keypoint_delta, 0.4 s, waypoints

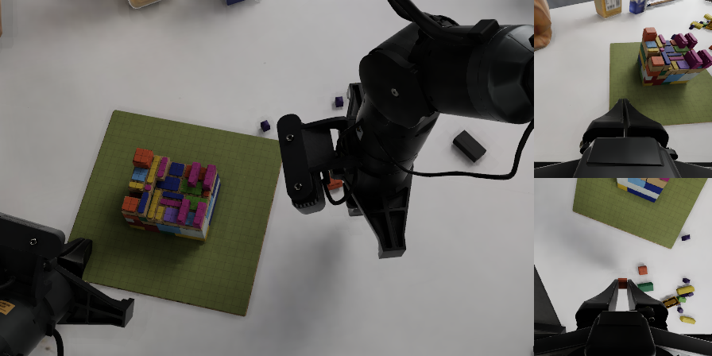R 74 641 257, -7 100 -3, -12 2 99, 14. L -201 674 217, 21 68 70, 96 0 -29, 0. Camera 688, -2 92 40, 100 2 0

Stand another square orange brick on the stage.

R445472501492499516499498487 L500502498498505496498505496
